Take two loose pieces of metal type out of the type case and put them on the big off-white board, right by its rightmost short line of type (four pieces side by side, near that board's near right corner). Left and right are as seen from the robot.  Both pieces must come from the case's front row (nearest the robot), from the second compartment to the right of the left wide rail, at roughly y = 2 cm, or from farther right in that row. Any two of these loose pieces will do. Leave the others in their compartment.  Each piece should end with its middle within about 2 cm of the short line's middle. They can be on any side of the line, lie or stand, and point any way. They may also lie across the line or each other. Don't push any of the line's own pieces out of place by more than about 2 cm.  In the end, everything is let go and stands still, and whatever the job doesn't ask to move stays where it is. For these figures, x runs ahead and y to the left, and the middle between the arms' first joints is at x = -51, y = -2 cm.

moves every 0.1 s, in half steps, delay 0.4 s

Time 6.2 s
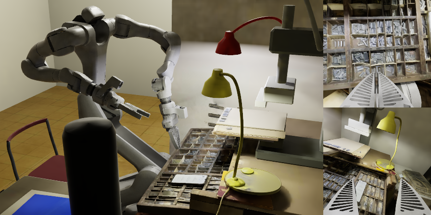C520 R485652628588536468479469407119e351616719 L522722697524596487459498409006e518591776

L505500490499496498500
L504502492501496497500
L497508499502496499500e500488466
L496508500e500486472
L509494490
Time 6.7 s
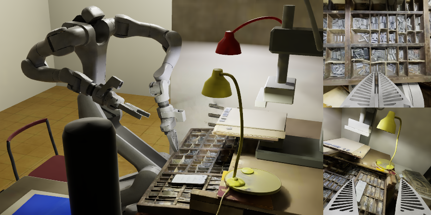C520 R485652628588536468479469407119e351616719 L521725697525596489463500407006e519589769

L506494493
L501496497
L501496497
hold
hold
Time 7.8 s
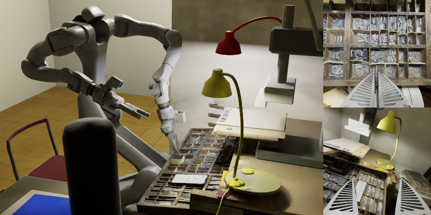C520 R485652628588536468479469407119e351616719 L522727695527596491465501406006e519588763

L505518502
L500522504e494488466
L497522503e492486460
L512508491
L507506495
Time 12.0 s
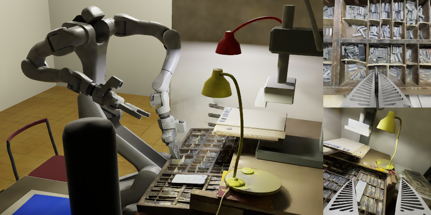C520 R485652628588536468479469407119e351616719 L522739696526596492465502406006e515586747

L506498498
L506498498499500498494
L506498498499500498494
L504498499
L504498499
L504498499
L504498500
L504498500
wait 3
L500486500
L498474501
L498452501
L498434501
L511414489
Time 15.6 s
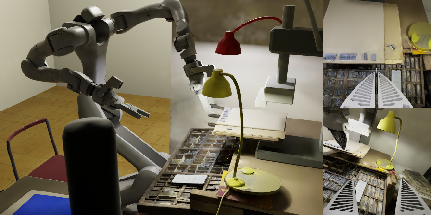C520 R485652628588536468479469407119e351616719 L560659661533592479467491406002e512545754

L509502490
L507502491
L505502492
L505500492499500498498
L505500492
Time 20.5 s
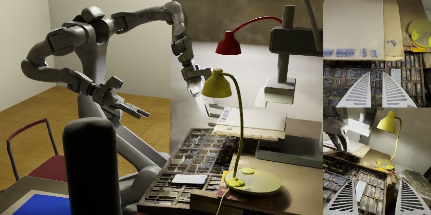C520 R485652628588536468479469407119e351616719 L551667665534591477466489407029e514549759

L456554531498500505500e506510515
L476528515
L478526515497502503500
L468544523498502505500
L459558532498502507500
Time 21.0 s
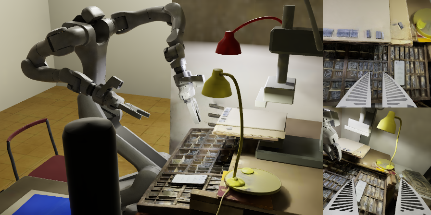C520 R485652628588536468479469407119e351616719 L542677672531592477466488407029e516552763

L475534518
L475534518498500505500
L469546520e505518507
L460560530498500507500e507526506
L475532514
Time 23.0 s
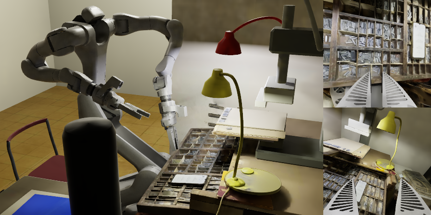C520 R485652628588536468479469407119e351616719 L517722689517594469464477410029e520578768

L500524494
L500520496
L500518494
L500516496
L499512496
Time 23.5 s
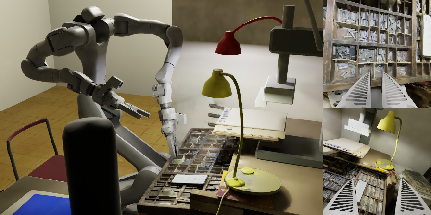C520 R485652628588536468479469407119e351616719 L519730689517594470464478409029e519584767

L500510496
L499508496
L498508494
L500508494
L500508496e500510504
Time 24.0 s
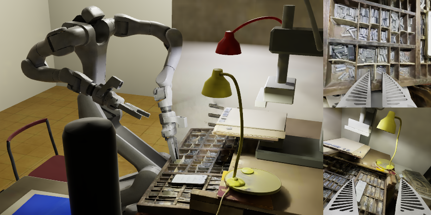C520 R485652628588536468479469407119e351616719 L519734689517594470464478409029e519587765

L499504496e499508509
L497504503
L500502504
hold
hold
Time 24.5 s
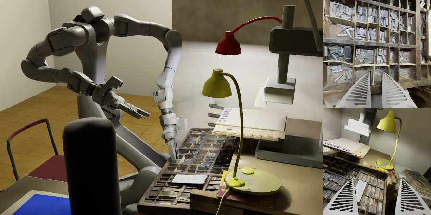C520 R485652628588536468479469407119e351616719 L519735687517594469464477410029e519589765

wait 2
L500502500
L502506499
L501508497
L499506496
L497502497
L497502499
L499502503
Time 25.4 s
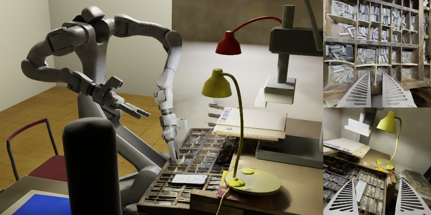C520 R485652628588536468479469407119e351616719 L520737688517594470464478409029e518590766

L501502504
L501502508
L502502512
L502502510
L503502509
L503502507
L501502508
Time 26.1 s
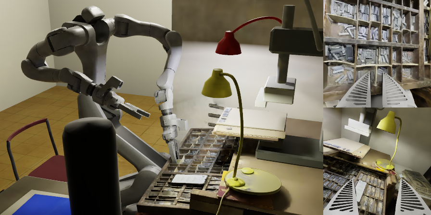C520 R485652628588536468479469407119e351616719 L520737688517593469464476410030e518590766

L501502508
L503502507
L503502507
L501502508
L504502516
L508502522
L507502519
L505502513
L503494501
L500488500
L494470502
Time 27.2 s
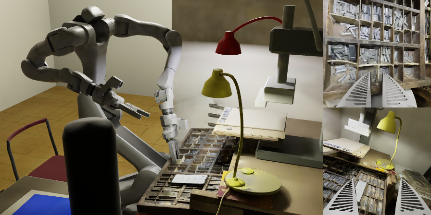C520 R485652628588536468479469407119e351616719 L521737692517594470464477410030e519589768

L493452503
L501460508511498494479
L507474514522496490479e500484466
L502484506519498493492e497490458
L500492504513498495500
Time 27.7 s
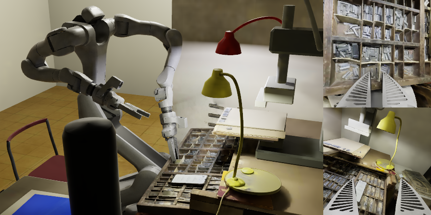C520 R485652628588536468479469407119e351616719 L519732693517594472464479409023e519587767

L505494509511498494500
L505494509511498494500
L505494507511498496500e493478452
L504496500507498497500e493472453
L510492492
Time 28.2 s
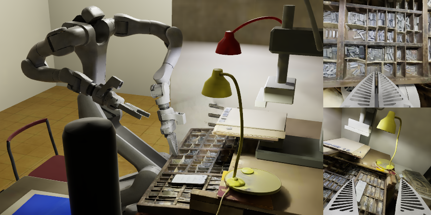C520 R485652628588536468479469407119e351616719 L520729696524596485464495407006e519583761

L505494496
hold
hold
hold
L494500485487502505525
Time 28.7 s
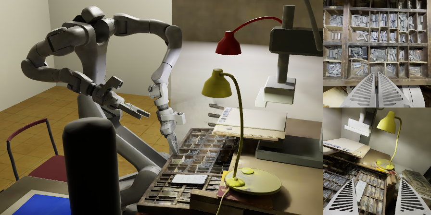C520 R485652628588536468479469407119e351616719 L521728697526596490465500406006e518581757

L488500468476502511525
L492504467473502512514
L493508469474502512500
L491510486484502508500
L499516496
L502520499
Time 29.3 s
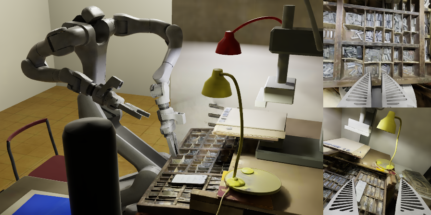C520 R485652628588536468479469407119e351616719 L519728690520595476464484408029e519582761

L502520499
L499518496
L499516496
L497514497
L499512496
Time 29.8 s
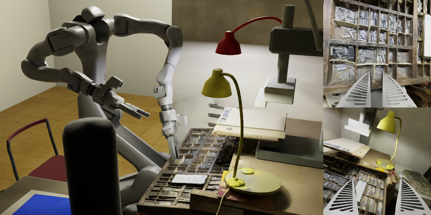C520 R485652628588536468479469407119e351616719 L519731689517594469465476410029e519584765

L499512496
L499510496
L497506497
L497502497
L497502497
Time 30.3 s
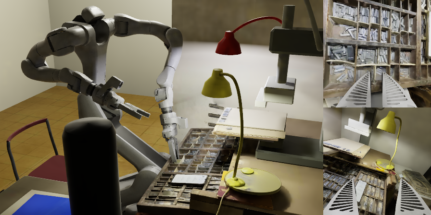C520 R485652628588536468479469407119e351616719 L520735688517594469465477409029e519586764

L497502497
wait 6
L499502498
L500504496
L501506497
L500506500
L500504500
L500504500
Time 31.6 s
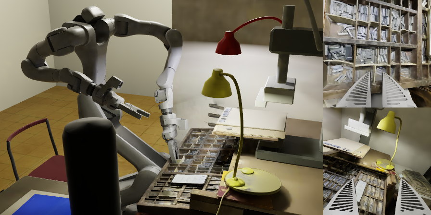C520 R485652628588536468479469407119e351616719 L520736687517594469464476410030e519588763

hold
hold
hold
hold
L501500502
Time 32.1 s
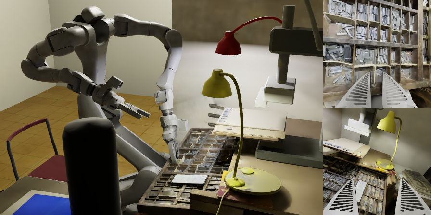C520 R485652628588536468479469407119e351616719 L520737687516594469464476410030e518588763

L502500506
L503500509
L507500512
L503500509
L505498509
L509498512
L508498510
L507500508
L507500506
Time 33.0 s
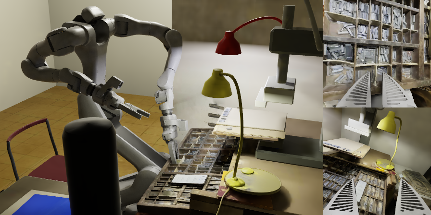C520 R485652628588536468479469407119e351616719 L520737689516594469464476410030e519588764

L507500506
L507500506
L507500506
L504500505
L503500503
L503500503
hold
L505500507
L505500509
L505500507
L504500505
L504500505
L503500503
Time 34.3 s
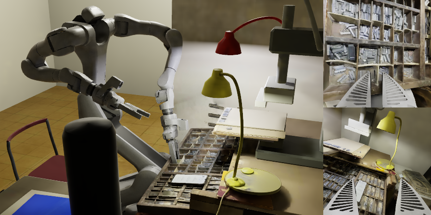C520 R485652628588536468479469407119e351616719 L520737690516593468464476410030e519587765

L503500503
L503502503
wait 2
L501496502
L497492499
L492472501
L489452500
L498460507511494494479
L503476514524492489479
L498486505519494493491
L496492501511496496500e495496470
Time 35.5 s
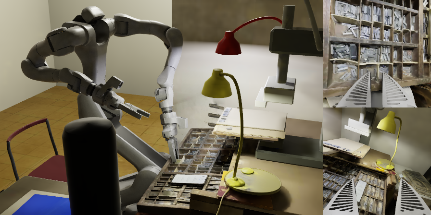C520 R485652628588536468479469407119e351616719 L519731692517594471464479409024e519585764

L500496506509496497500
L501496504509498497500
L502496506509496497500
L501496502507496497500e492484462
L497498499e493484470
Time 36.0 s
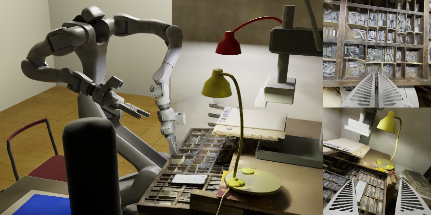C520 R485652628588536468479469407119e351616719 L520729695523596485467493406006e518582758

L501494491
L500496494
hold
hold
hold
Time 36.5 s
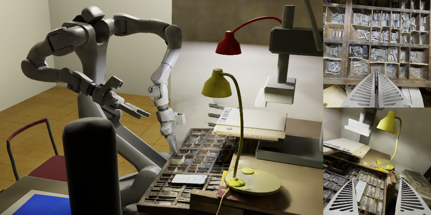C520 R485652628588536468479469407119e351616719 L521729696526596490469499405006e517580753

hold
hold
hold
L504512499
L507524497
L503528501
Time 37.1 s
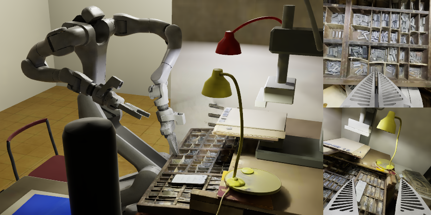C520 R485652628588536468479469407119e351616719 L520729696526596490469499405006e517581753

L499526503
L497518503
L495514504
L497516503
L498516501e495504487
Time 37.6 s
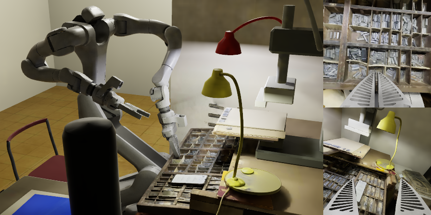C520 R485652628588536468479469407119e351616719 L523733695526596490470498405006e517583752

L496516501e495504487
L497512499
L502512499
L497510503
L493508505
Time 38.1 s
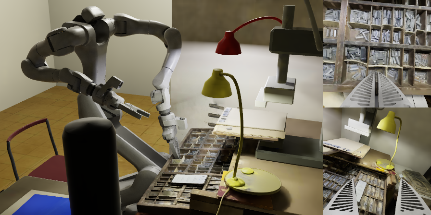C520 R485652628588536468479469407119e351616719 L523735695526596490469498405006e516584750

L491506505
L493506505
L493506505
L493504505
L493504505
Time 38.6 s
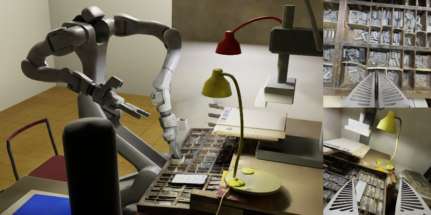C520 R485652628588536468479469407119e351616719 L524736694526596490469498405006e516585749

L493504505
L493504505
L493504505
L493504505
L495504504
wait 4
L502502499
L502504499
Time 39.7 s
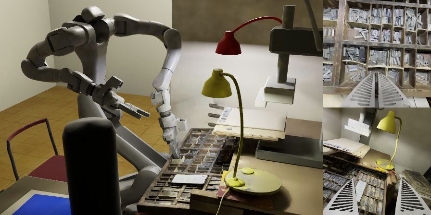C520 R485652628588536468479469407119e351616719 L523737695526596490469498405006e516585749

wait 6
L500502500
L502504499
hold
L502502499
L500502500
L500502500
hold
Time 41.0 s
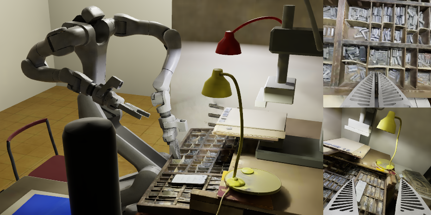C520 R485652628588536468479469407119e351616719 L523738695526596490469498405006e515586749

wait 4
L502502499
hold
hold
L500500500
hold
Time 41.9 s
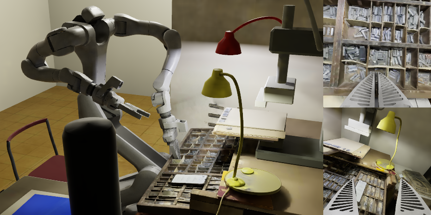C520 R485652628588536468479469407119e351616719 L523738695525596490469498405006e515586749

hold
hold
hold
hold
hold
L500500500
hold
hold
hold
hold
hold
L500502500
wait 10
L500502500500500500494
L500502500500500500494
hold
hold
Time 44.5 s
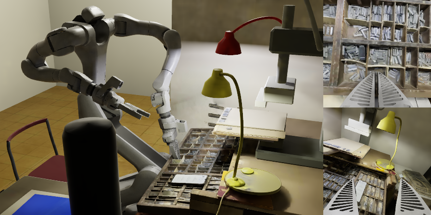C520 R485652628588536468479469407119e351616719 L523739695526596490469498405006e515586749

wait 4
L497490499
L496478500
L496452500
L500432500
L514412491
L524398485497498497498
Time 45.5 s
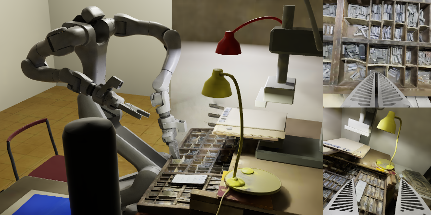C520 R485652628588536468479469407119e351616719 L521736696525596490469499405002e516582750

L533394475
L539398473499498496498
L544400469498500494498
L544402469e496442525
L546402468499500496498e496446523
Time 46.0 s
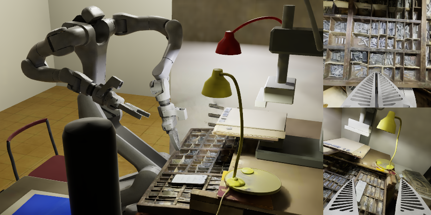C520 R485652628588536468479469407119e351616719 L524717693526596489469498405002e517571754

L547406472499498496498
L549408467497498497498
L553406465497498497498
L555408465499498496498
L556412462498500494498
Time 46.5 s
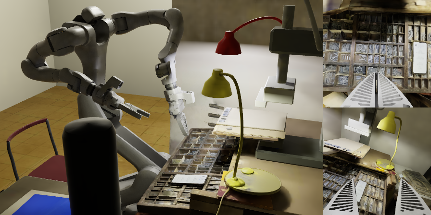C520 R485652628588536468479469407119e351616719 L535691684530595488468498405002e516555758

L557416459
L558418461497500497498
L566424459
L569432457499500496498
L555458465
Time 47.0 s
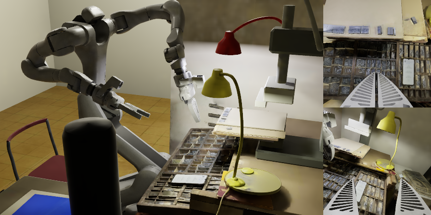C520 R485652628588536468479469407119e351616719 L550670674533593486469497405002e513546757

L534484477
L522496483e502514489
L513500484
L512502491500500500498
L510500492
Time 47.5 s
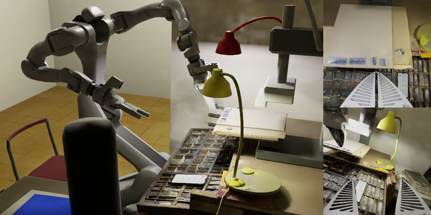C520 R485652628588536468479469407119e351616719 L564659667536592486469497405002e511544753

L510498492
L508498493
L505498492
L507498491
L505498492
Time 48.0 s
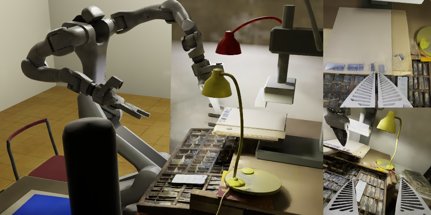C520 R485652628588536468479469407119e351616719 L568659665536592486469497405002e511546750

L502498493
L498498494
L496498495
L496498495
L496498495
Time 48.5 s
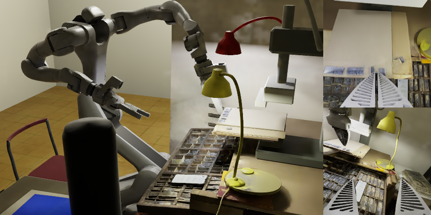C520 R485652628588536468479469407119e351616719 L570659664536592486469497405002e510547748

L496498495
L497498497
hold
hold
hold
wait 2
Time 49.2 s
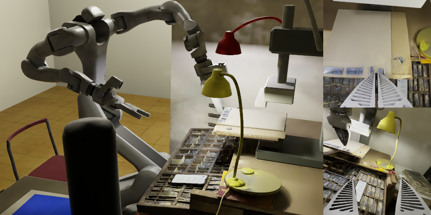C520 R485652628588536468479469407119e351616719 L569659663535592485469497405002e510547748

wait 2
L504510499
L506518498
L506522498
L504516500
L503514501
L503514501
L503514501
L504514500
L503510501
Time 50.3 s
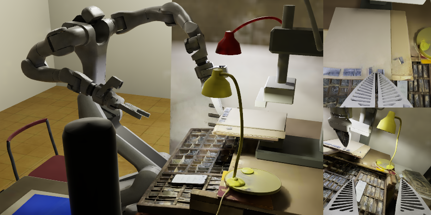C520 R485652628588536468479469407119e351616719 L570662663535592485469496405002e511549747

L501510502e505508507
L501512502
L500510504500500500514
L502504506499500498508
L503502503499498498505
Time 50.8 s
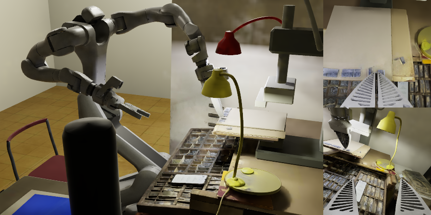C520 R485652628588536468479469407119e351616719 L570664662535592484468496405002e511550746

L505500502
L505500502
L503500503
L503500503
L503502503
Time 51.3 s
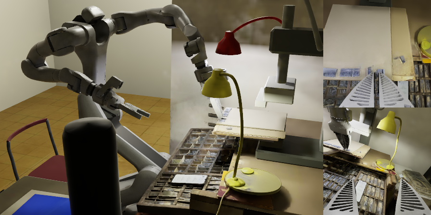C520 R485652628588536468479469407119e351616719 L570665662536592484468496405010e512551747

L503502503
L503500503
L503500503
L503502503
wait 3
L495480504
L491460505
L468434512
L446420522
L465446515
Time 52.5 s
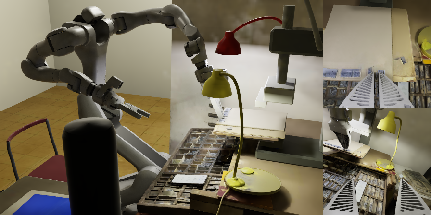C520 R485652628588536468479469407119e351616719 L570664663536592485469497405010e511550748

L493476505
L498494501
L497496499
hold
hold
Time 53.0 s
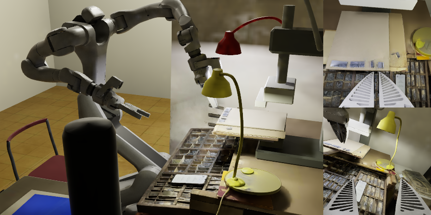C520 R485652628588536468479469407119e351616719 L563652666537592485469497405010e511542754

hold
hold
hold
hold
hold
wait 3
